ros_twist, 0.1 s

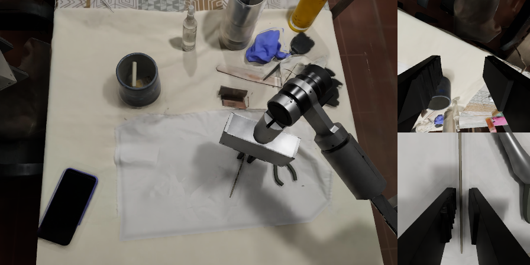R 428 -123 19, 0 -1 -100, -43 -91 1, 15. L 584 338 208, 25 -3 -97, 88 43 21, 51. Camera 265 49 770, 28 -8 -96, -7 -100 6

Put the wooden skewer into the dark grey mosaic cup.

right_twist: {linear: {x: 0.003, y: 0.006, z: -0.003}, angular: {x: 0.00, y: 0.00, z: 0.00}}
right_gripper: {position: 0.009}
left_twist: {linear: {x: 0.000, y: 0.000, z: 0.000}, angular: {x: 0.00, y: 0.00, z: 0.00}}
left_gripper: {position: 0.050}
